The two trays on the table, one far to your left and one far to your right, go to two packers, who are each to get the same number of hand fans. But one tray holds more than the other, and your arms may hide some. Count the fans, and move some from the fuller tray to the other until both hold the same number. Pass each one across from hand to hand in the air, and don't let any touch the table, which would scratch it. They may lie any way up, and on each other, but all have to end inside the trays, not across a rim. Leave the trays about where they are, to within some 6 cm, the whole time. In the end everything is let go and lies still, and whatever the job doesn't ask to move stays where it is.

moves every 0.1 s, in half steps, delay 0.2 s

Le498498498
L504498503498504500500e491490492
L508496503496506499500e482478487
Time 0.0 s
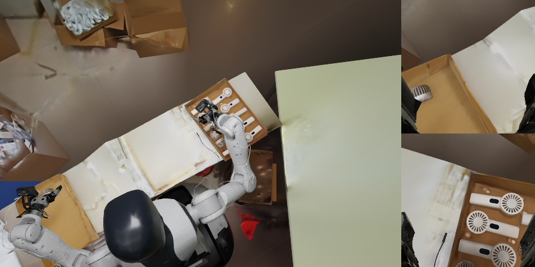C578 R495810354436557552564501577121e555813254 L300808250493558581600500509120e352814151

L511496504494508499500e475468479
L514498502490510498500e470456472
L516500501486512498500e463442469
L518502499485514495500e461430467
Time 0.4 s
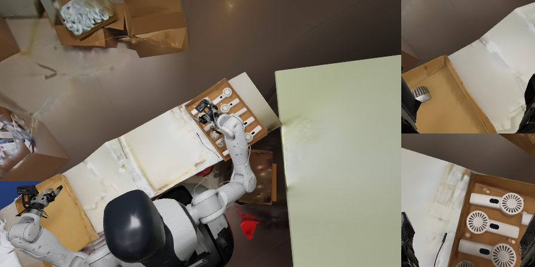C578 R495810354436557552564501577121e555813254 L303806251498561579600499503120e348808148

L519506497483512495500e461420467
L516512491479510494500e461408469
L513516486475508492500e462396473
L508516479471504489500e467386480
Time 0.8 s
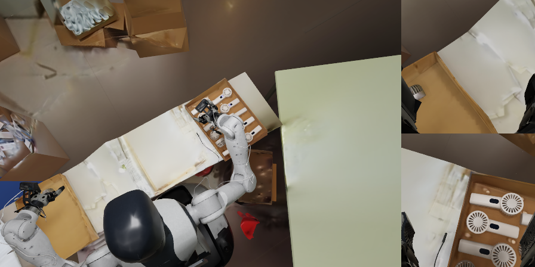C578 R495810354436557552564501577121e555813254 L308807251508569572600495494120e340792142

L502516474469500491500e472378487
L493516470469494491500e481370495
L485514467469488493500e489366504
L476508463468484495500e498366514
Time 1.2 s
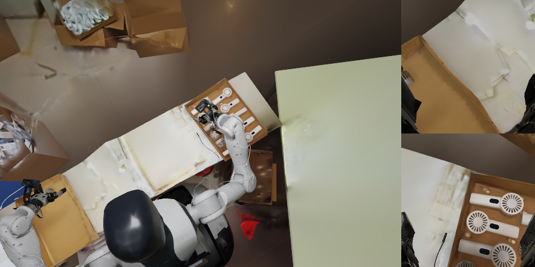C578 R495810354436557552564501577121e555813254 L310809247515580558599485495120e335769140

L472502465470482497500e507364528
L456492460471476501500e518368534
L449480465475472504500e527374545
L446476470476470508500e533384554
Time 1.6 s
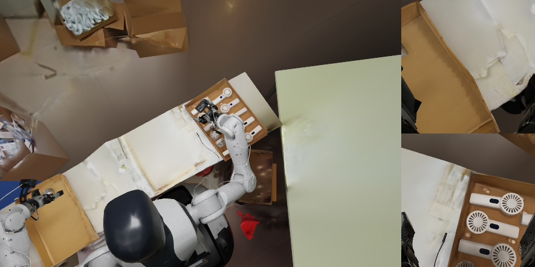C578 R495810354436557552564501577121e555813254 L304809241512590543598482511120e336743144

L442468472478470512500e540394560
L441458478483470515500e546404565
L438450483487470518500e550414565
L441446488488472520500e551428566
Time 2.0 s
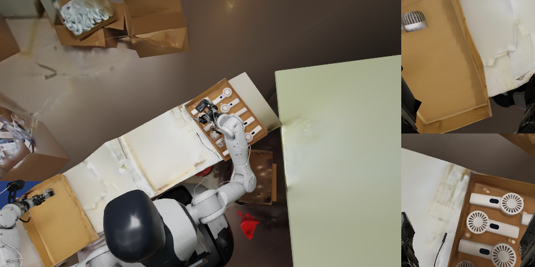C578 R495810354436557552564501577121e555813254 L294802236498595532594490533120e343722155

L446442495490476521500e552440564
L453440500494480521500e551450560
L459442503496482522500e548460553
L467448504497484520500e543470546
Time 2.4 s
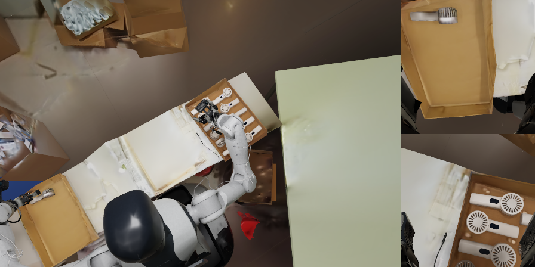C578 R495810354436557552564501577121e555813254 L283790235481595525587505549120e353708167

L473456505497488516500e534478538
L481466505498492512500e525486529
L487480502499496506500e515492517
L496492501e507498507
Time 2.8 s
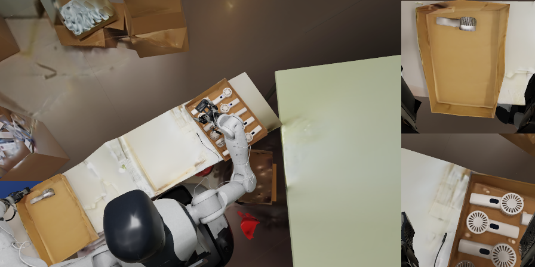C578 R495810354436557552564501577121e555813254 L278781236468592522582515556120e360703174

hold
hold
hold
hold
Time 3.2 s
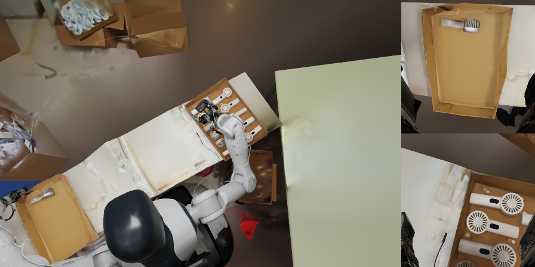C578 R495810354436557552564501577121e555813254 L277780236468592522581515557120e361703176

R498500500e502496500
R494498499498496498500e507488505
R487498496499490496500e517474509
R483496495497488493500e526460515
R479500490495486491500e531448518
R480504488492484488500e535434520
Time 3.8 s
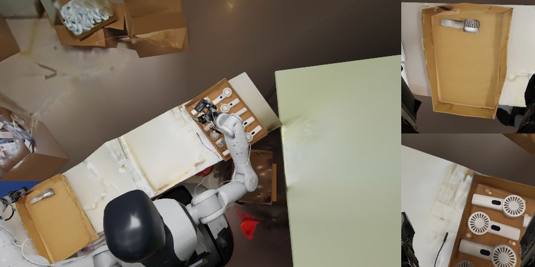C578 R492809353435558548560501580121e558808256 L277780236468592522581515557120e361703176

R482508487490482488500e535420522
R486508485488484486500e535408522
R495512485485486483500e530398524
R502514486483488483500e523386522
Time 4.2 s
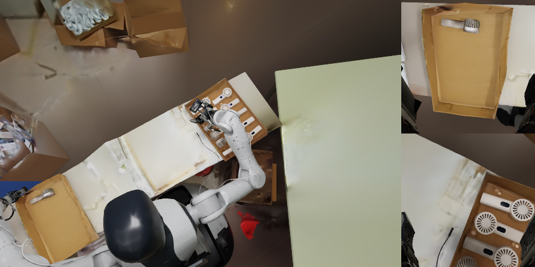C578 R488809350434565537550502587121e564793259 L277780236468592522581515557120e361703176

R512514490483492481500e515378521
R523512494483498479500e505372517
R533506500483502479500e494370513
R541496507485508481500e482366509
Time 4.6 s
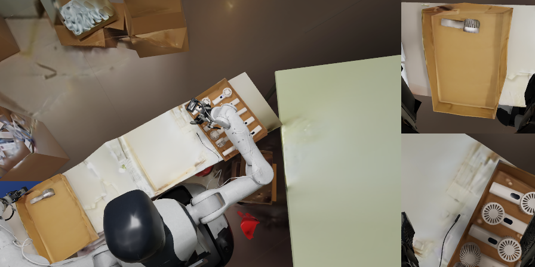C578 R488812347440576524545508589121e567770263 L277780236468592522581515557120e361703176

R548488514487512480500e471368505
R557482520489516480500e459374501
R558468528495520481500e450380497
R559458533499522482500e441388492
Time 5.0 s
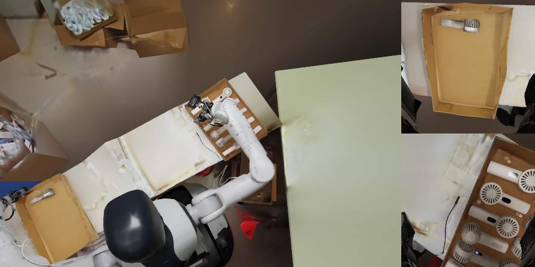C578 R496809349450584520552511585121e562745264 L277780236468592522581515557120e361703176

R557446536503522482500e435398489
R554438540509522483500e431408486
R546432538511520486500e432420484
R541430535513518486500e434432482
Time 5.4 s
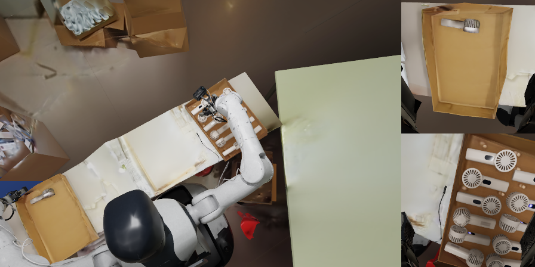C578 R507798357462588529565503576121e551725262 L277780236468592522581515557120e361703176

R533430534514518488500e438444483
R525434529512514490500e446456484
R521444522512510492500e453466488
R513458517509508493500e465476490
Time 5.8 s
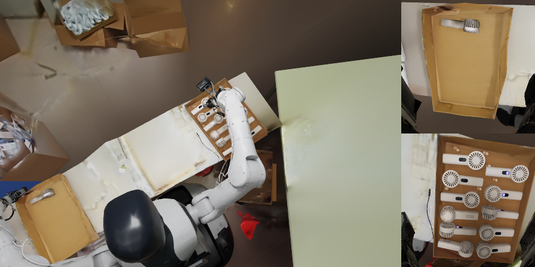C578 R513784363473587540574492567121e539713259 L277780236468592522581515557120e361703176

R508476510505506495500e479486494
R505490505e492494499
R504498501
hold
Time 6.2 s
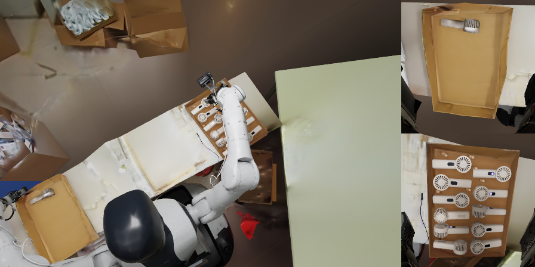C578 R514778366477586545576487564121e534709258 L277780236468592522581515557120e361703176

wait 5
R506508501500506502500
R512514500500512502500
R523534498495524503491
R533548498495536505491
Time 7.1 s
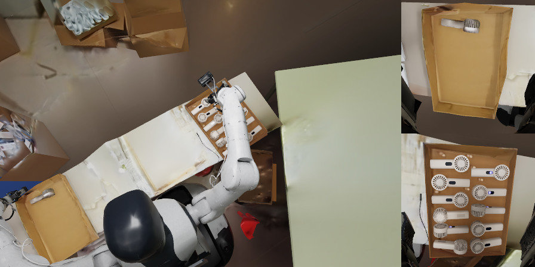C578 R516779366479586546579487560121e534709258 L277780236468592522581515557120e361703176

R545566496493546505485
R552576493491552505490
R554580493489556506486
R554580493489556506491
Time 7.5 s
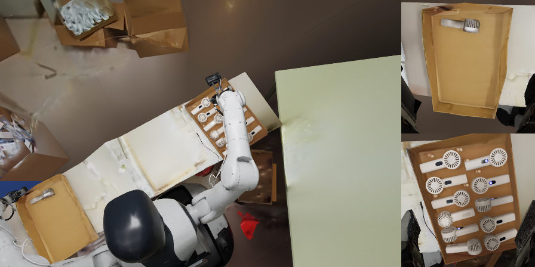C578 R526790366491587548594492532104e533710259 L277780236468592522581515557120e361703176

R554582495491556507486
R554584493491556507490
R554584493491556507485
R556582495491558507490
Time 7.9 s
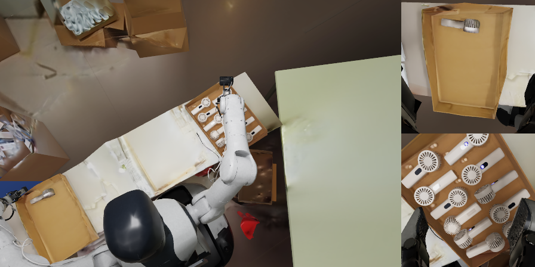C578 R538805365506590543600498491088e533713265 L277780236468592522581515557120e361703176

R553580497491556507486
R551580497491556507490
R553580499491556507485
R553580499493556507490
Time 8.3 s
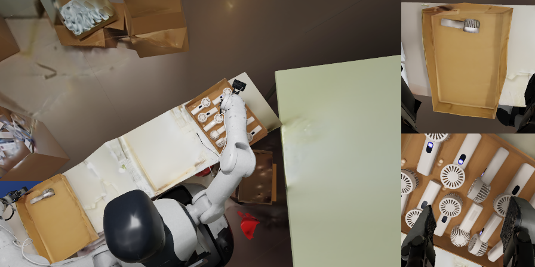C578 R550820364518593532587501450070e534721273 L277780236468592522581515557120e361703176

R549570498493550505488
R541562497493542505493
R528544501495528503494
R518530501498518502500
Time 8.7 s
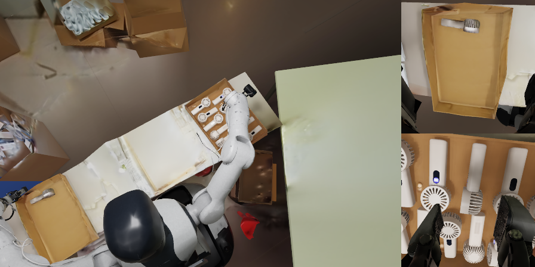C578 R560834363524595520563500422055e536731281 L277780236468592522581515557120e361703176

R508514501500508500500
R502506500e491502505
Re491500505
hold
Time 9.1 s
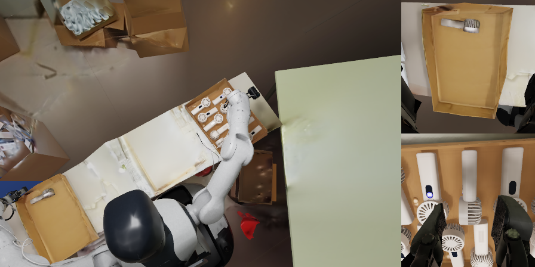C578 R562837363524595517557501418053e536736284 L277780236468592522581515557120e361703176

hold
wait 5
R500516500497500504500
R502530502495500507500
R507560505490500512500
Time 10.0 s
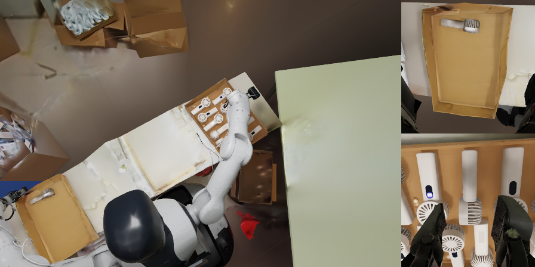C578 R562838363524596516557500418053e535738285 L277780236468592522581515557120e361703176

R509584508487500516500
R515594505490502510500
R519592505495502505500
R515572505
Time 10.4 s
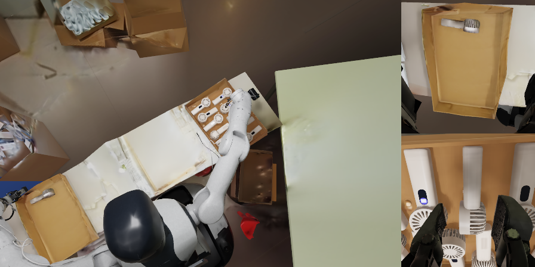C578 R562852364515598510557499418053e534750290 L277780236468592522581515557120e361703176

R514556502
R510536504
R506528503
R506514503500500500460
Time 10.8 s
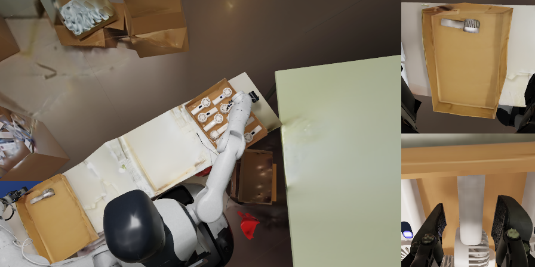C578 R564864365513599508557499418053e533762293 L277780236468592522581515557120e361703176

R502504500500500500460
R502498502502500500460
R500498502502500500472
R502498502500500500471
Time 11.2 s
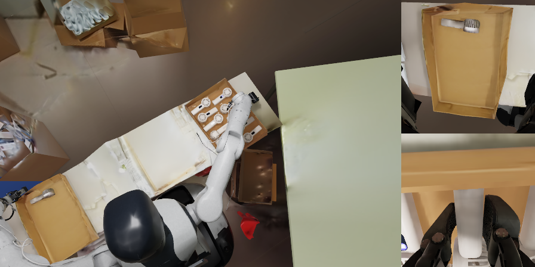C578 R565866365513599508557499418029e533765293 L277780236468592522581515557120e361703176

R502498502500500500471
hold
hold
hold
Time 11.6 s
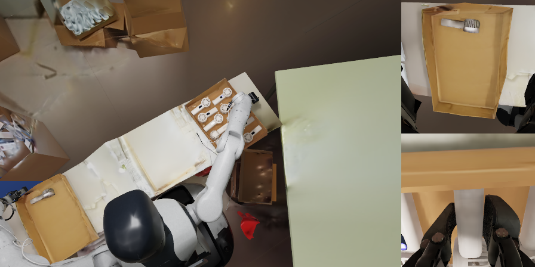C578 R565866365513599508557499418029e533764293 L277780236468592522581515557120e361702176

hold
R500482502 L508502503
R500468502 L517504507503500496500
R502430502 L529508511503500494500
R502400500 L536508514503500492500
R487370502504498503490 L555514520504500489500
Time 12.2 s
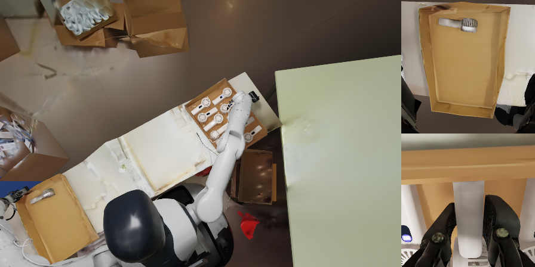C578 R565860364514599508557498418029e533758292 L280781237469592522581513557120e362702175

R476358498503496505490 L569516524505500485500
R440382483504488511490 L584520529505502483494
R411410472506480513490 L590522532505502481494
R377452458503474519490 L593524535505502481493
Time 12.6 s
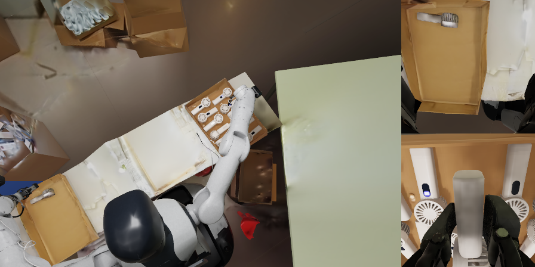C578 R560836363511599510561501420029e535741286 L293784242478594526582503558119e364701174

R364476454505470519490 L592524532505502481500
R355494446504468521490 L592522532507502481495
R351494446504466523490 L592522532507502481500
R353494448504466523490 L594522533507502481495
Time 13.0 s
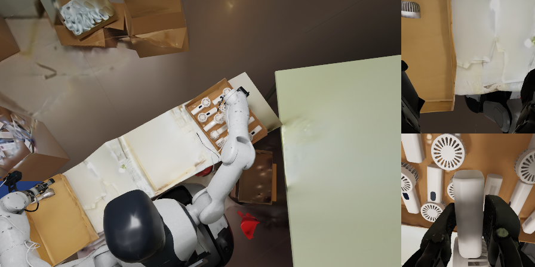C578 R534831354496599513575512434029e536727277 L311789249492595530581489557112e365700173

R355494448504468521490 L594524533507502481500
R355494448504468521490 L594524533506502479495
R353494446502466521490 L594524533506502479500
R353496446502466521490 L592524532507502481500
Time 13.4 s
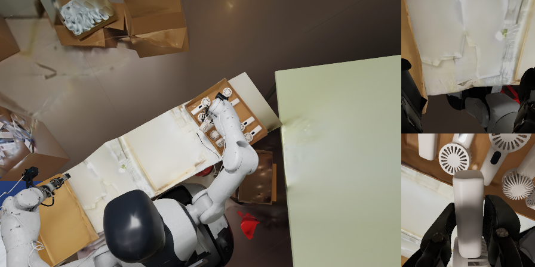C578 R505830344478597513585525453029e537722273 L330794255505594535579475556106e366699172

R353498446505466519490 L594526531505502481500
R357500445505468519490 L594526529506502479495
R356500442502468521490 L594526531506502479495
R358500443502466521490 L593526528505502481494
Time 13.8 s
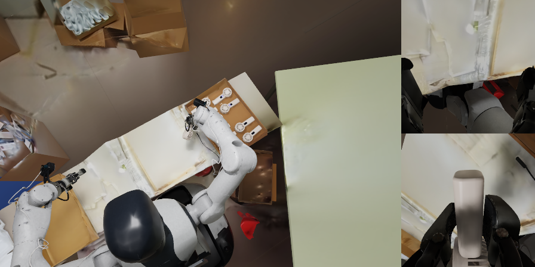C578 R476829334462592510589539475029e534722274 L348799262518590539575461554103e364700174

R358502443503466519490 L594526529505504481500
R358502443503466519490 L594526529505502481495
R356502442503466519490 L594526531506502479500
R357502445503468519490 L594524529506504479500
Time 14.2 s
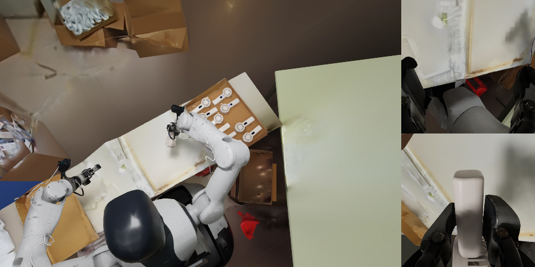C578 R446829324448586502585552497029e526725280 L366803269530585543569449551096e362702178

R359502445503468519490 L594524529506502479500
R359502445502466521490 L589524528505502481495
R359502447502466521490 L581522522505502483495
R372502451503472517490e410528517 L564518517504502487500
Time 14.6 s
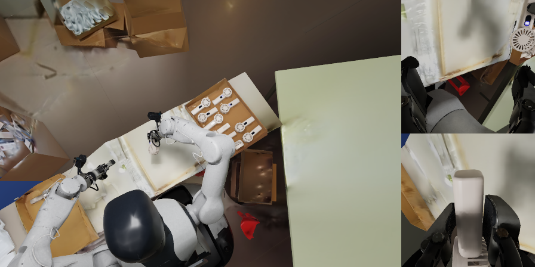C578 R418828313437577490576563518029e512729286 L384808275542577547561437548093e359705184

R386502454504474515490e415526510 L551514513502502490500
R422502468502482511490 L535510510501502494500
R450502481501488506490 L529506507503502494500
R479502492 L516502503
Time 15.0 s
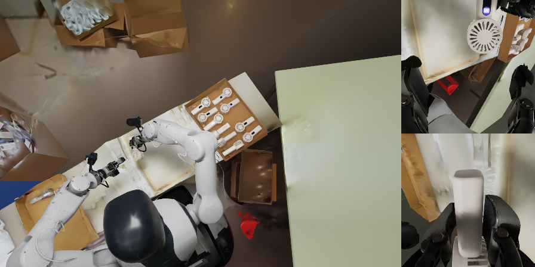C578 R395828304432571480564570532029e498734289 L395811279548573548557432546090e358708189

R490500496 L508502499
hold
hold
hold
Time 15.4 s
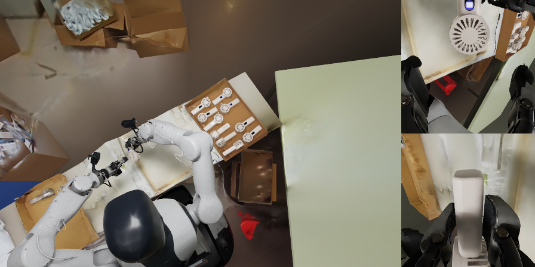C578 R393829303432570479562571533029e495735289 L397811279549572549556431545090e358709192

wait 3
L509510508
L518520515
L533544530
L543560544500502500500
L544560538
L537552535
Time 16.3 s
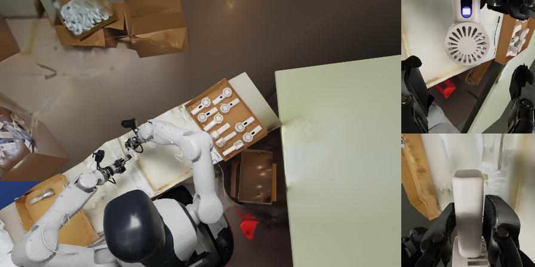C578 R393828303432570479562571533029e495736289 L402818285550572549556430545090e359712199

L526536525
L517528517
L508512512500500500460
L501504506500500500460
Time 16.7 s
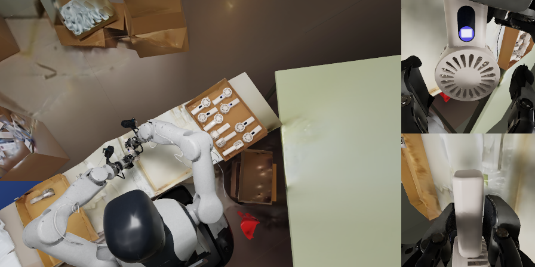C578 R393828303432570479562571533029e495736289 L408826290550572548556431545090e361718209

L499500504500500500460
L500498502500500500460
L500498502500500500460
L500498502500500500460
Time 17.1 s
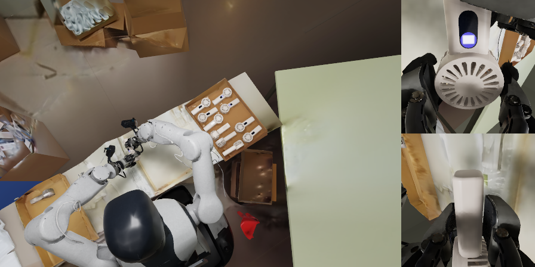C578 R393829303432570479562571533030e495736289 L409827290550572548556431545063e361719211

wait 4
R500500500500500500526
R500500500500500500526
R500500500500500500522
R502500500500500500506
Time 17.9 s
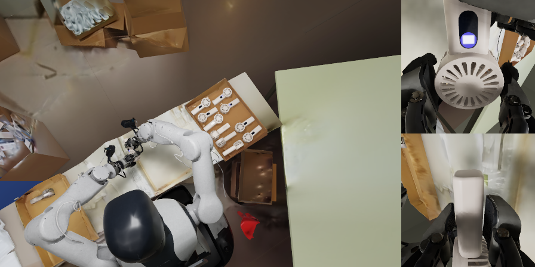C578 R392828303432570479562571533049e495736289 L409827290550572548556431545063e361719211

hold
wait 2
R511490504
R521480508
R546458516 L490498496
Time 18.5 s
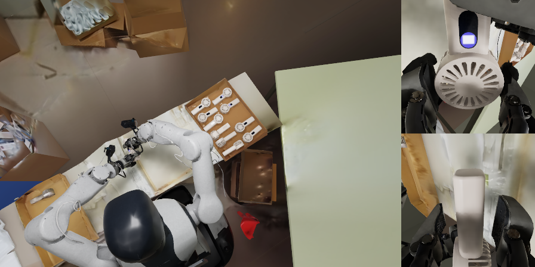C578 R393828303432570478562571533054e497734289 L409827290550572548556431545063e361718211

R567442522500504498500 L483496491
R602446534501512492500 L463492481
R625458538500520488500 L450488471
R639486540499528484500 L425486463498496502490
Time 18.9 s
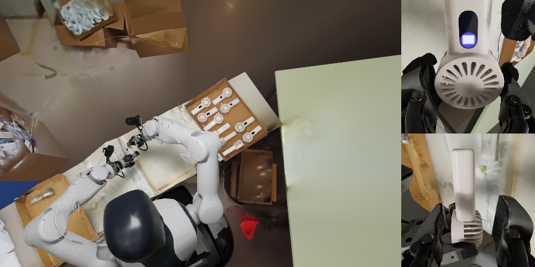C578 R406818306433571480564570532054e508729286 L405826289550572548557431545063e360717208

R639506539501532482500 L411486454496492501490
R642518535501534480500 L399492450491484503490
R642516535499534480500 L396498445487478504490
R642516535499534480500 L396504445483472505490
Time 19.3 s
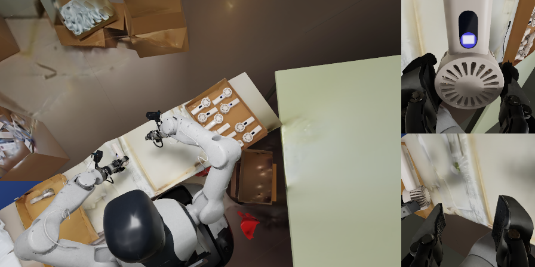C578 R434819314440580494578560516054e525722278 L388824280547574548555433550063e356714198

R642516537499534480500 L396510445481468507490
R640518535499534480500e541480452 L398514446478464508490
R642518537501536480500e530480456 L398516446478462508490
R644518535500536478500 L398516446478462508490
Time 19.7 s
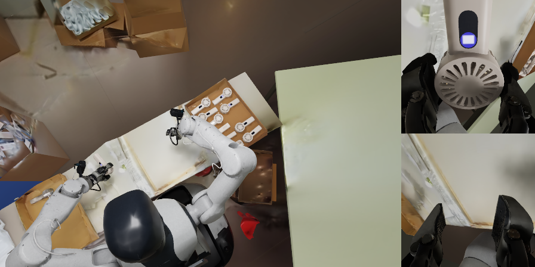C578 R462823321452588506588548497054e536719270 L367826269532583546545444570063e354711189

R644518535500534478500 L396518445478462508490
R644516537502534478500 L395518449478462508490
R646516538502536478500 L393516449478460508490
R646516538500536478500 L394516447476462508490
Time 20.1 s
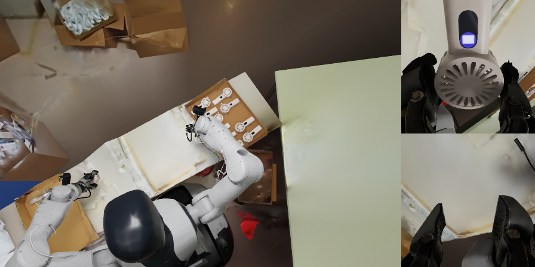C578 R491827328469594515590534475054e540716263 L347830257516591538526459587063e355709186

R646518536499534480500 L394516447476462508490
R646518538500534478500 L395518447476462508490
R648520536500536478500 L394520445476462510490
R646522534500536478500 L394520445476462510490
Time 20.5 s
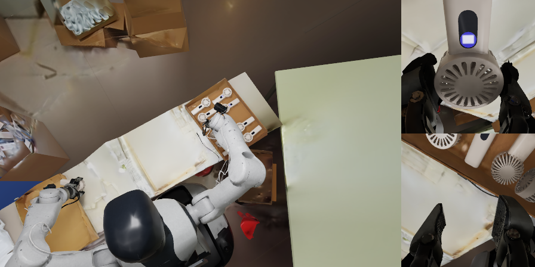C578 R520830335487597521586521454054e542716262 L326833246503597525502475597063e354710188

R647522532500536478500 L394520445476462510490
R645520531500534478500 L397518448478464508490
R647522530498534477500 L399518448478466508490
R631520527497530481500 L416516455481472507490
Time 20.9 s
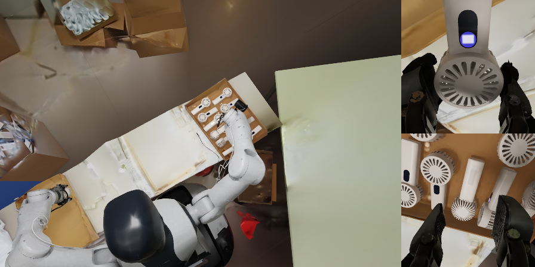C578 R549833342507597522575509434054e542720266 L306836235492599508477491597063e352715193

R616518524499528484500 L434514462485476505490
R581514514500520488500 L454510474491484505490
R554510507499512492500 L467508480493488503490
R526506502499506496500 L484506489496494501490
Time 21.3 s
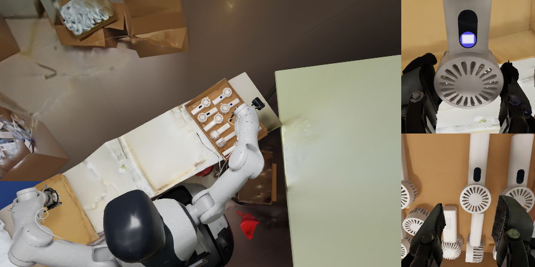C578 R571836346522596519562501421054e543726272 L292838228488599496462499592063e349720197

R512502500 L493504495
L497502495
L496500497
L498500498
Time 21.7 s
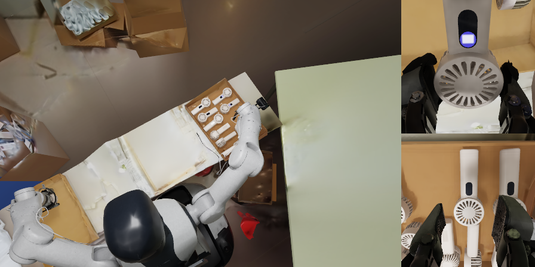C578 R574837347524595518560500420054e543728273 L290839227487599494460501591063e348722198

L499502496
L499502496
L499502496
L499502496
L499502496
L499502496
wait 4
R500514502497500504500 L500514498
R501530504497500508500 L498530498
R505564507492500513500 L500562498
R505588509487500516500 L500586500500498500490
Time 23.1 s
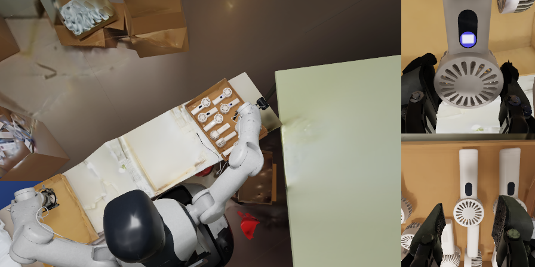C578 R574840347522596516560500420054e544732275 L290841226487599493459501591063e347724199

R511596508490502512500 L501592496
R513590506495502505500 L498588498
R511570504 L498568500
R508554503 L500554500
